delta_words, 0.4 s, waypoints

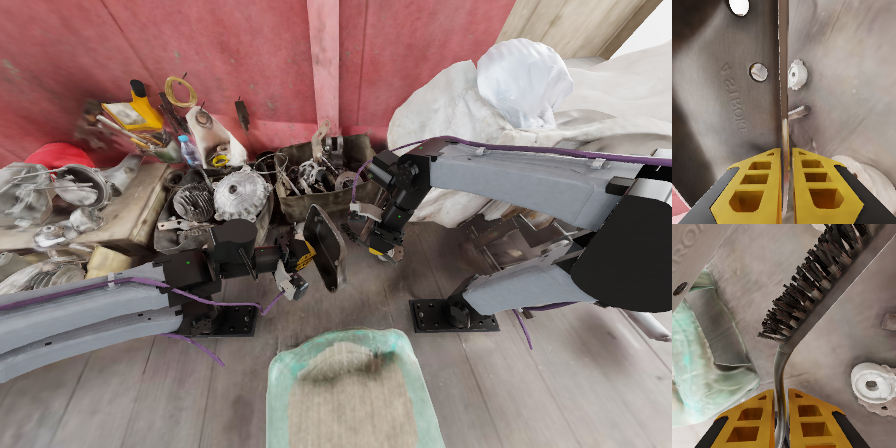R 91 452 222, -36 87 -33, 27 44 86, 5. L -65 452 206, 83 45 32, -34 87 -35, 4. Camera 618, -1 84 54, 100 1 0

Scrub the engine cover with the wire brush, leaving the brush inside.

R right 5 up 10 near 12 tipnear 4 close 5 L right 7 down 4 away 6 tipaway 1 ccw 3 tipright 2 close 4
